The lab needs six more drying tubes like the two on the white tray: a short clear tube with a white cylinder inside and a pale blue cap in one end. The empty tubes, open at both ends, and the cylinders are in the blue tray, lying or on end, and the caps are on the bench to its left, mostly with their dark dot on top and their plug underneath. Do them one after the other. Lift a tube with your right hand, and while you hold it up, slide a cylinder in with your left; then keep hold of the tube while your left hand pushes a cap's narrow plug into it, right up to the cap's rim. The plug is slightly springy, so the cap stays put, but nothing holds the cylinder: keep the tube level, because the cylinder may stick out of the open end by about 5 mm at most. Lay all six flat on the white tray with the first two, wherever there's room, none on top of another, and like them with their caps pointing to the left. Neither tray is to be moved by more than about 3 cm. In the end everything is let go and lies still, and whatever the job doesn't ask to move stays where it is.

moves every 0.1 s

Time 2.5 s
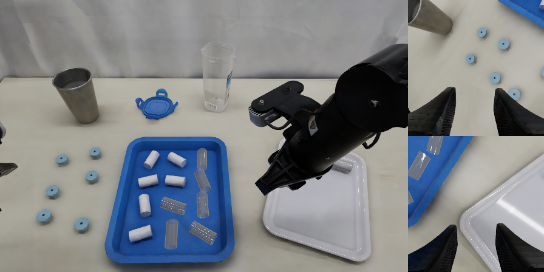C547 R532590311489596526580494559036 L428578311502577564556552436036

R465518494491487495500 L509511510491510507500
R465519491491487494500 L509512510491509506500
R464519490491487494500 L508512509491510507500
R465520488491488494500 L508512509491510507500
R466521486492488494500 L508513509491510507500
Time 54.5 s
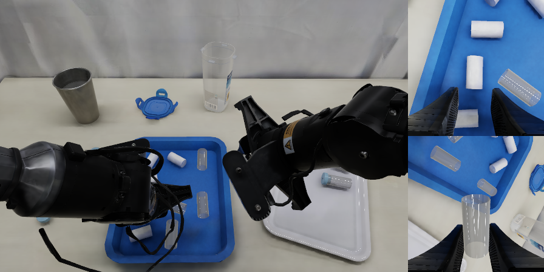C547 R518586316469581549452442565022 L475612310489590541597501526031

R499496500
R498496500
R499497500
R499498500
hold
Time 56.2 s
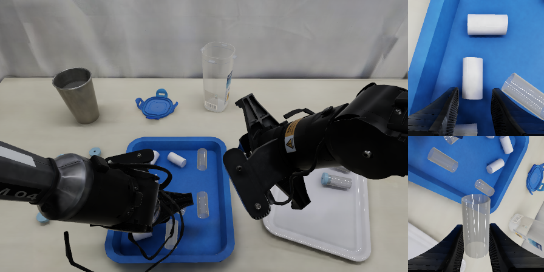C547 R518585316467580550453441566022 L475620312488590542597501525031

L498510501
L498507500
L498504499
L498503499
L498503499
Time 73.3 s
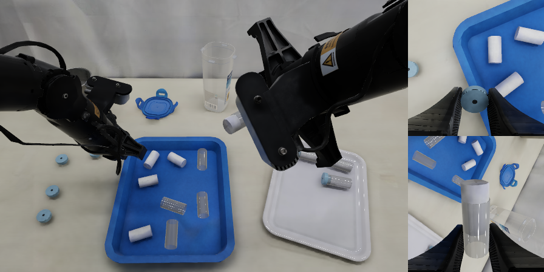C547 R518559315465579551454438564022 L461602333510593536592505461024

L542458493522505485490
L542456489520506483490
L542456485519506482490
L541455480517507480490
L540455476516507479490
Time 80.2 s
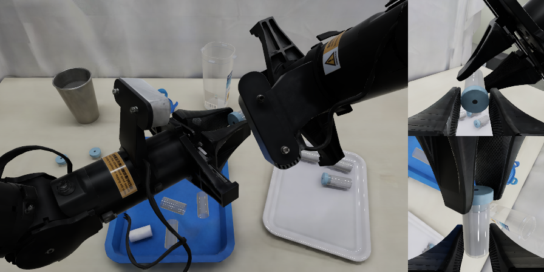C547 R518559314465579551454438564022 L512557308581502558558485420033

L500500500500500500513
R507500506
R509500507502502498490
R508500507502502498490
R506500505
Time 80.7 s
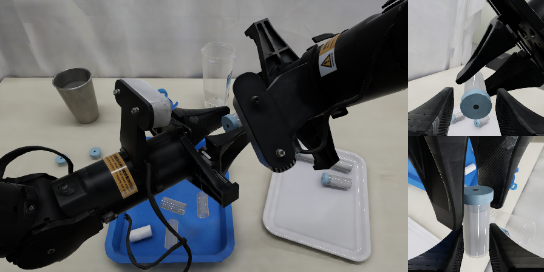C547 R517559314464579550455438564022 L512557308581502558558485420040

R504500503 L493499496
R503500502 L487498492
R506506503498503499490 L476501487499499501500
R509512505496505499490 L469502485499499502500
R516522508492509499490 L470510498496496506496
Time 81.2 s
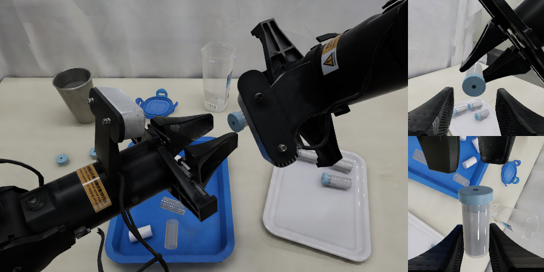C547 R520561316467580551457439567022 L506558304581503559559485420039

R522531510489512498490 L473518512493493510500
R518526507490510499490 L481518513493494510500
R518528506489511499490 L481522516491494511500
R520530506487512499490 L479522520490492512500
R518527504488510499490 L482518518492493510500
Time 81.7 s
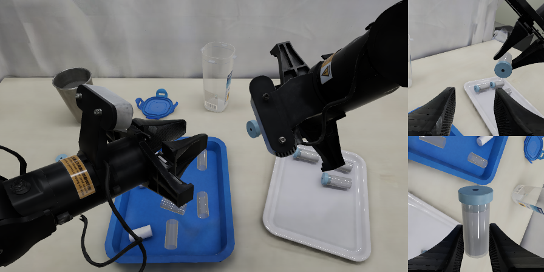C547 R529572321477586545467450580022 L497566311573521565568486428036

R520529504487511499490 L479518518491493511500
R521532505487512499490 L475519520491492512500
R518527503488510499490 L478516516492493510500
R519528503488511498490 L475516514491492510500
R521530504486512498490 L470517515489491511500
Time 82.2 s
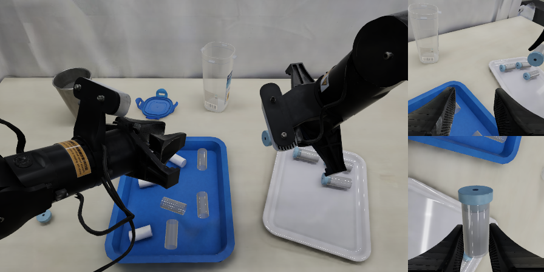C547 R537583324486593535480463591022 L489574319561539569578489438036

R517525504488511499490 L474514513491492509500
R518526505488511499490 L470514511490491509500
R520527507488513500490 L466515511490491510500
R516522506490511500490 L471512509491492509500
R517523506489511500490 L468512507490491509500
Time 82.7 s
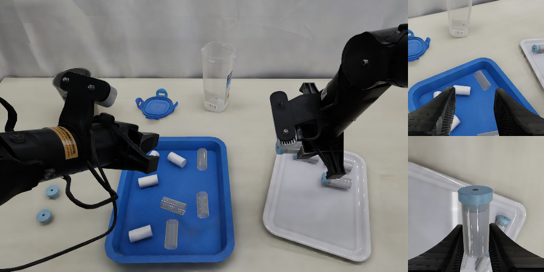C547 R546595328493597523495477597022 L478580324546556569586492449036

R519526507487512499490 L464512506489490510500
R516522505489510499490 L468510504490491508500
R518524504488511499490 L465510502489491509500
R520526506487512499490 L462510500488490509500
R517521505489511499490 L467508499490492508500
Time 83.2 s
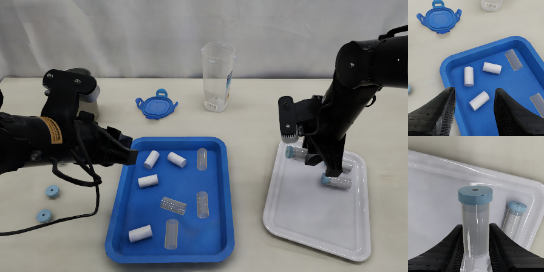C547 R554606332498600509511491599022 L465585325530571564592496462036

R515524504490510500490 L465508496488491507500
R514527504490510500490 L460508494486489508500
R510521502492507500490 L467505495489491506500
R505520499494504500490 L468504492489492506500
R501518497496502500490 L469503490490492506500
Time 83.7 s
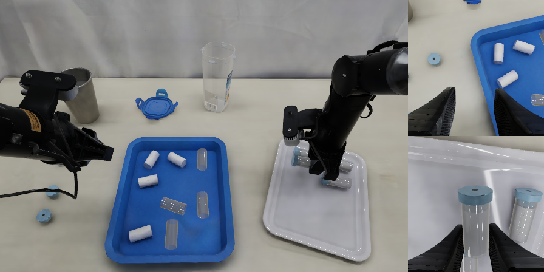C547 R559616334499600499521501598022 L452588324516582555596500473036

R499517498 L469502490490492506500
R499512498 L477501492492494505500
R499508498 L480500492494494504500
R499506497 L481499492494495504500
R499506496 L481499492494495503500
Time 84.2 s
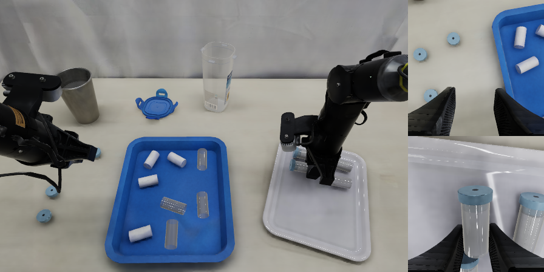C547 R559620334499600499522501598022 L445589322508588547598502480036

R499506496 L483499493495495503500
R499505496 L486499493496496503500
R499504496 L487498493497496503500
R499504496 L486498494497496503500
R500504495 L485498494496496503500
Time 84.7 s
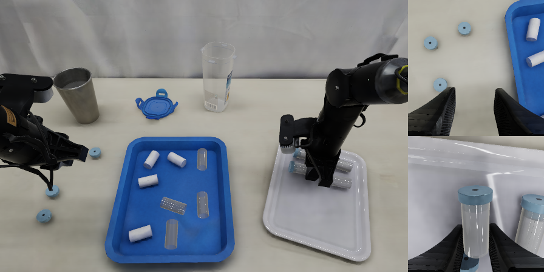C547 R559621334499600499522501598022 L441590320503590543599504485036

R500504495 L488498495497497502500
R499503495 L491498496498498502500
R499502496 L494498497
R499501496 L495498497
R499501496 L495498497
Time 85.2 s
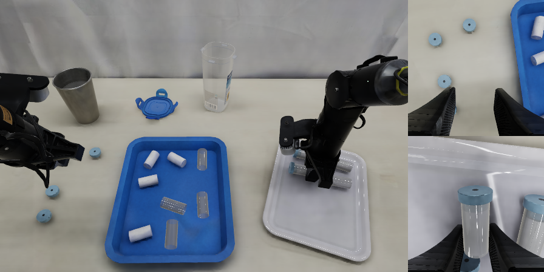C547 R559622334499600499522501598022 L439590319502591541599504486036

R499501496 L495498497
R499501496 L495498498
R499501497 L497498499
R499500498 L498499499
hold
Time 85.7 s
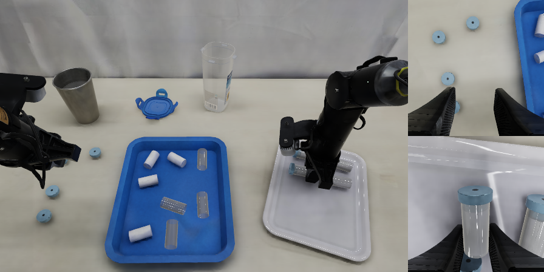C547 R559622334499600499522502598022 L438589319501591541599505487036

hold
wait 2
R500500499500500500514
R500500499500500500514
R500500500500500500512
hold
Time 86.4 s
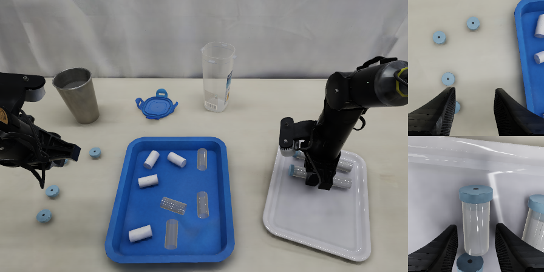C547 R559622333499600498522502597035 L438589319500591541599505487036

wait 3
R500492501
R500485501
R499471501
R498458502
R485461498500500500495
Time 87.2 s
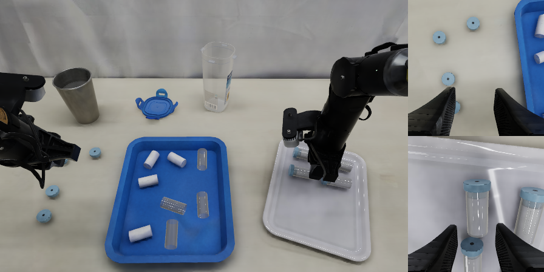C547 R559615333499600498522503597035 L438589319500591541599505487036

R473469494499501500495
R462483490
R458492488499502499500
R458496489
R458497489499502499500
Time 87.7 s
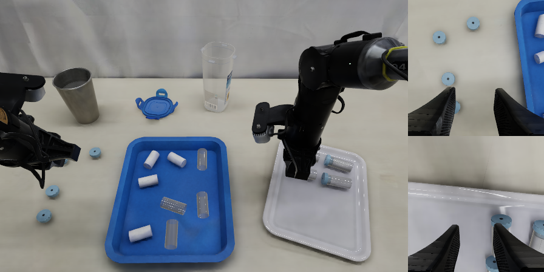C547 R543610329500600496523504597031 L438589319500591541599505487036

R459498489
R459500489
R459502489500502499500
R458502489
R458501490500503499500
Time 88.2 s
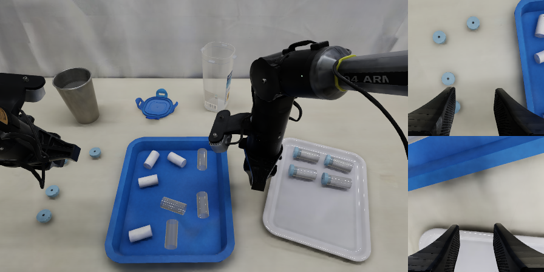C547 R526610324501600495525504597031 L438589319500591541599505487036

R458501490501503499500
R459501490501503499500
R459501489502503499500
R459502489502504499500
R459502490502504500500
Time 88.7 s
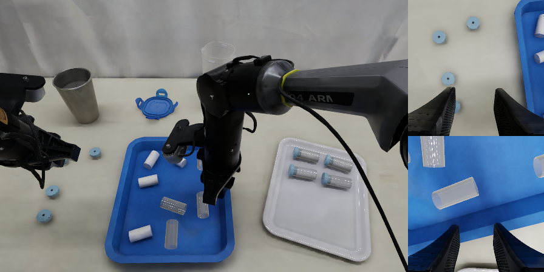C547 R507612319501600496529503596031 L438589319500591541599505487036

R463501491502503500500
R473500494502502500500
R478500496502502500500
R481500497502502500500
R483500497
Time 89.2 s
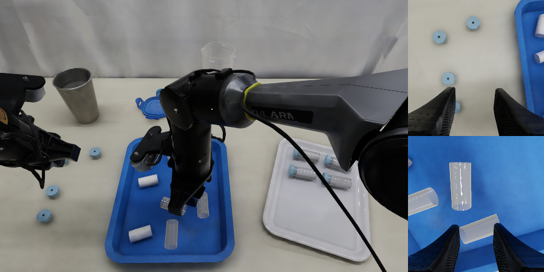C547 R496613315500600498533502594031 L438589319500591541599505487036

R486499497502502500500
R489499499
R490499500
R491499500
R491499500502501499500
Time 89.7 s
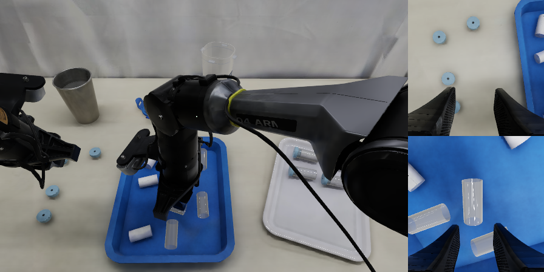C547 R491613314499600499535502594031 L438589319500591541599505487036

R492499500
R493499500
R496499501
R498498502
R500498502
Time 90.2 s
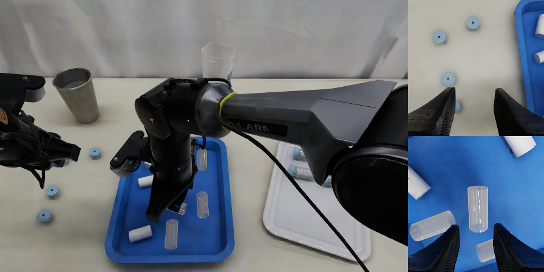C547 R489613313499600499536501593031 L438589319500591541599505487036

R500498502
R500498502
R500498502
R500499502
hold
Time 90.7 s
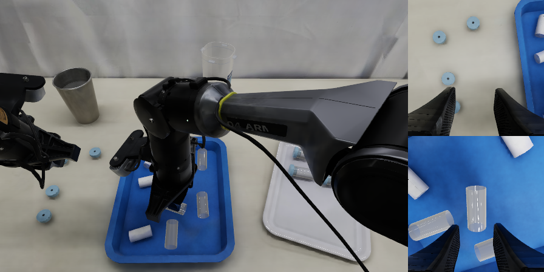C547 R489613314500600500535500594031 L438589319500591541599505487036

hold
hold
hold
R500506500499500500500
R500512500498500498500
R500516500
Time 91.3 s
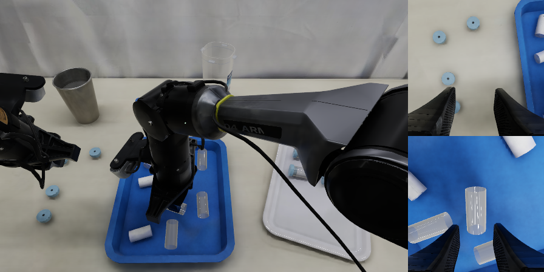C547 R490615314501600499535500594031 L438589319500591541599505487036

R500517500
R500514501
R500512501499500500500
R500511501
R501510501
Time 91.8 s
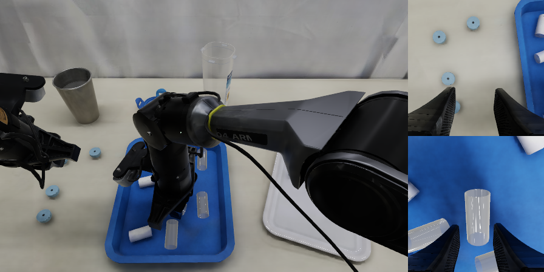C547 R490620313504600497535501594031 L438589319500591541599505487036

R500510501
R500510501
R500510501
R501508501
R501505501
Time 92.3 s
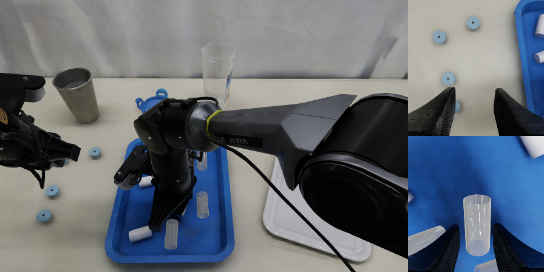C547 R490622313503600497535501594031 L438589319500591541599505487036

R501503500
R501503500
R501503500
R501502501
hold
hold
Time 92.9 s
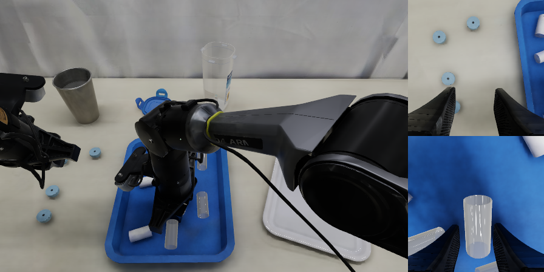C547 R490623313503600497535501594031 L438589319500591541599505487036

hold
hold
hold
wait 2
R499500500500500500469
R499500500500500500469
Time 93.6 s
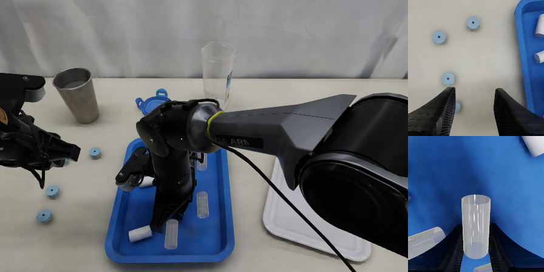C547 R490623314503600497535501594022 L438589319500591541599505487036

R499500500500500500478
R499500500500500500478
R499500500500500500478
R500492500
R500485500
R502474503503496502490 L503502504500501500490
R505464505505493503490 L507503507500501499490
R511463508508488505490 L515507514500503499495
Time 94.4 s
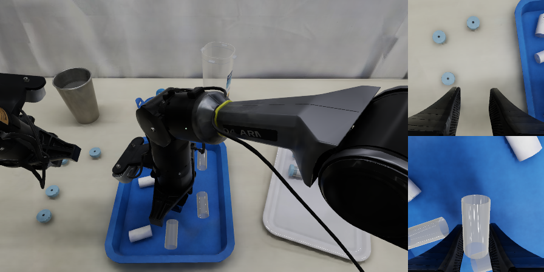C547 R490616315499600501531499595022 L438590319500592540599505486027

R517468509510484505490 L522511521501504499500
R521473510512482504490 L530515526501505498500
R520474512514481505490 L533517528502506498500
R520474510515480504490 L535519527502506498500
R520474509515480504490 L536520526502506498500
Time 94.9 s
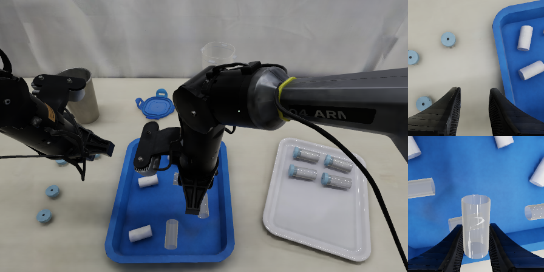C547 R498604317490598515507486599022 L449596328505591540598504480027

R520475507516480503490 L536522524501506498500
R520476506516481502490 L537523522501506498500
R520477504517481502490 L537524520501507498500
R520478503517481501490 L538525518501506498500
R519479501517482501490 L536525515501506498500
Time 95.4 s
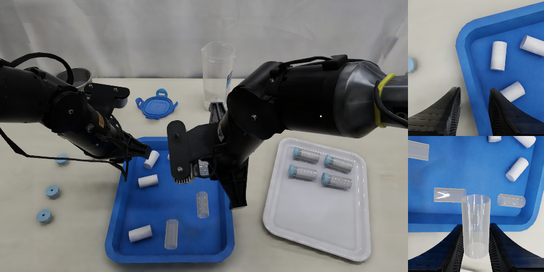C547 R507595318481593531482465592022 L463606335510591539596502472027

R517481500515484500490 L533523512501505498500
R513485500512487500490 L526518509501504498500
R513487499512488499490 L516510507501503499500
R513488498512489499490 L509505505
R512488498511489499490 L506502504
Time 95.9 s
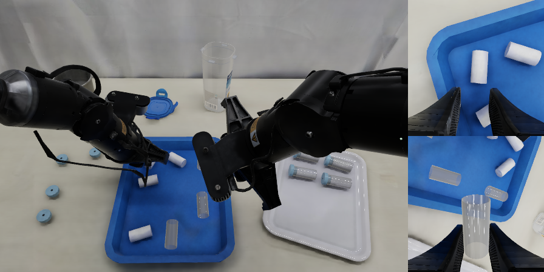C547 R513590317474587542465451580022 L469611337512591539595501469027

R508491500508492500490 L506502503
R506492500507494500490 L506502503
R505493499507495500490 L505502502
R506493498507495500490 L504502502
R507493498507494499490 L502501501
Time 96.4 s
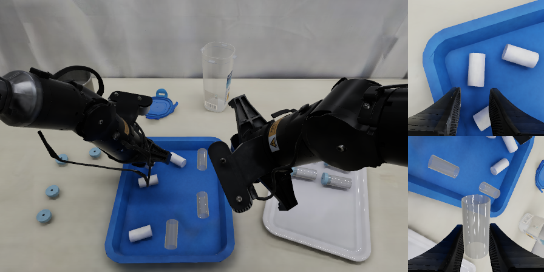C547 R516587316471583547458445572022 L470612338513591539595500468027

R507493498507494499490
R506494498506495499490
R503496500505497500490
R501497501503498500490
R500498501
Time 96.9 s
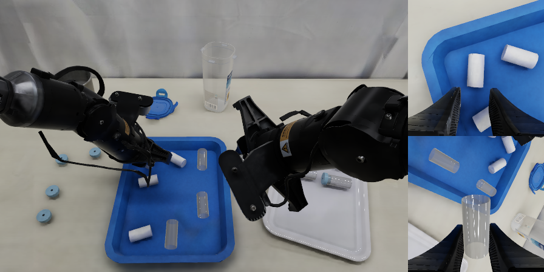C547 R518586316469581550454442567022 L470612338513591539595500468027

R501498501
R501498501
hold
hold
hold
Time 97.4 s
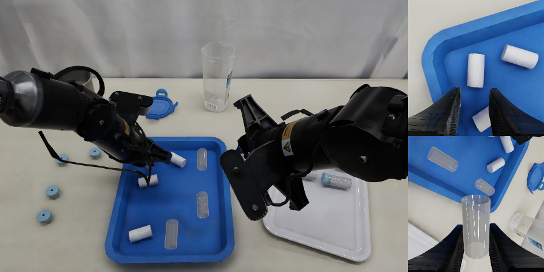C547 R518586316469581550453441566022 L470612338513591539595500468027

hold
L501505502501501503500
L502510503502502506500
L503514505503502506500
L502515505502501504500
L501514504
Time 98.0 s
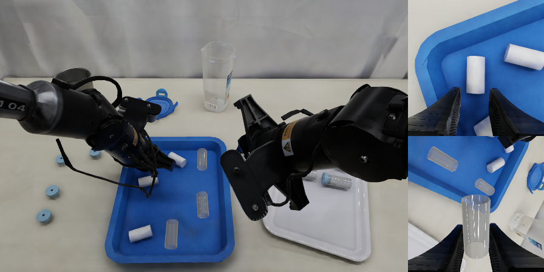C547 R518586316469580550453441566022 L471617339508591541593508464027

L501511504501500501500
L501508503
L501507502
L500507502
L500508502
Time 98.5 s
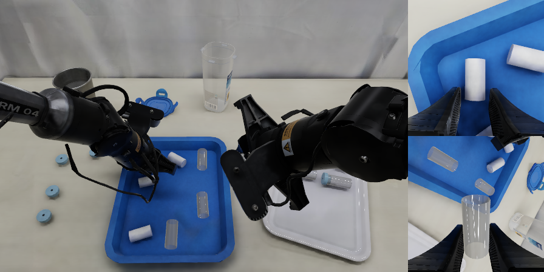C547 R518586316469580550453441566022 L471620340508590542593509464027

L500508502
L500505501
L499502501
hold
hold
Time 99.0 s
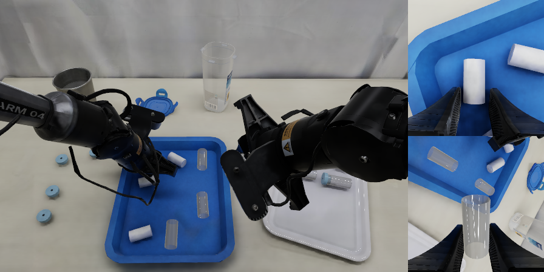C547 R518586316469580550453441566022 L472622340508590542593509464027

L499500500500499500484
L499500500500499500484
L499501500500499500493
hold
hold
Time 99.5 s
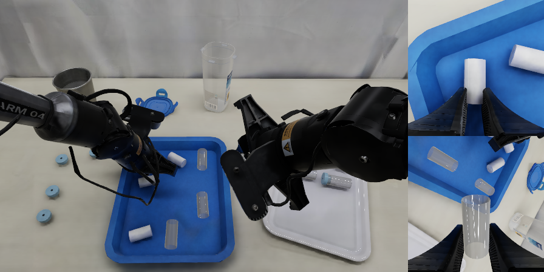C547 R518586316469580550453441566022 L471622340508590542593509465013

hold
L499493498
L499486497
L495479487495500502500
L491473478491500502500
L491477465485502501500
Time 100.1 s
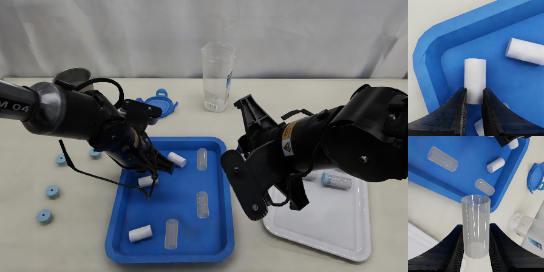C547 R518586316469580550453441566022 L470616336507592537593508463013

L494483458480503499500
L497490468485503498500
L502490466485505495500
L507487464484506492500
L506489470487505493500
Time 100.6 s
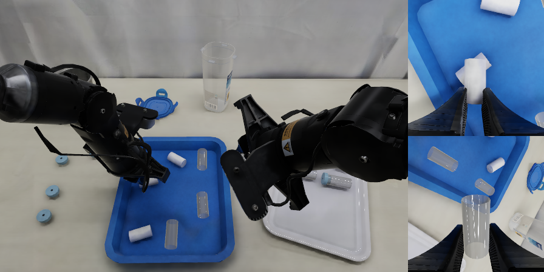C547 R518586316469580550453441566022 L471612323513598516590495457013

L511487468487507491500
L515483466487508488500
L512486473490507490500
L516482472490508488500
L520479470489510486500
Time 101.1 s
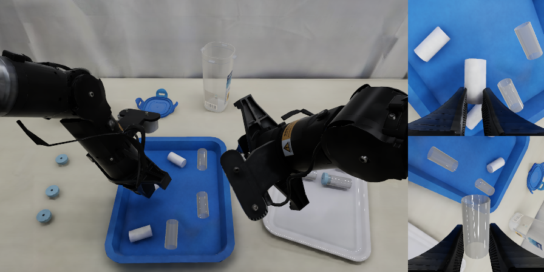C547 R518586316469580550453441566022 L476607315525597503585479452013

L524472468490512482500
L527468468490513480500
L528465471493512478500
L528463473494512477500
L527460476496512476500
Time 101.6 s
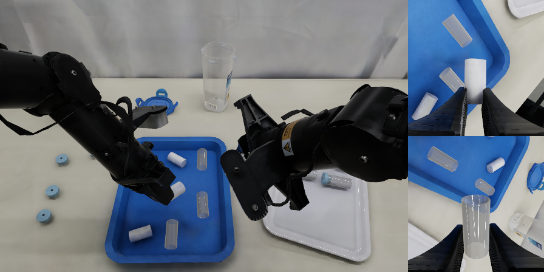C547 R518586316469580550453441566022 L487595304550585486566452443013

L526459477497512476500
L528464485499510480500
L529469493499508483500
L524478500500505489500
L519486501499503493500
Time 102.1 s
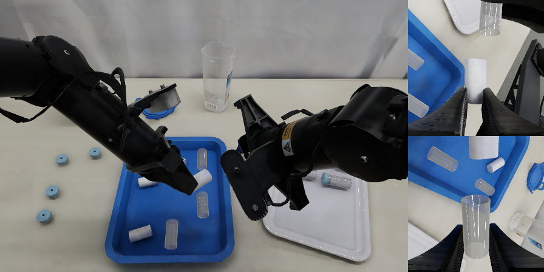C547 R518586316469580550453441566022 L497584302566573481549439437013

L514494499498502496500
L511496499498502497500
L511496499498502498500
L511496500498501498500
L509496499498501498500
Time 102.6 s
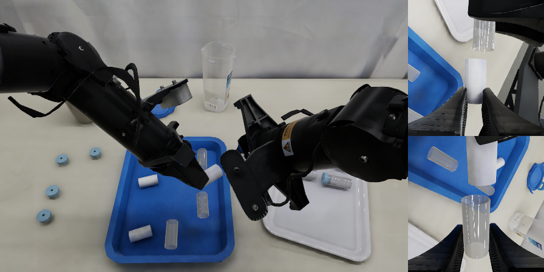C547 R518586316469580550453441566022 L500584304566572480548439437013

L506496498498501498500
L504497497498501498500
L504497496498501498500
L503497496498501498500
L503496496498501498500
L503497496
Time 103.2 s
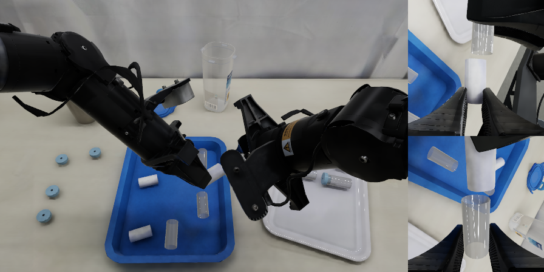C547 R518586316469580550453441566022 L501583304567571480547438437013

L502498497
L501499498
hold
hold
hold
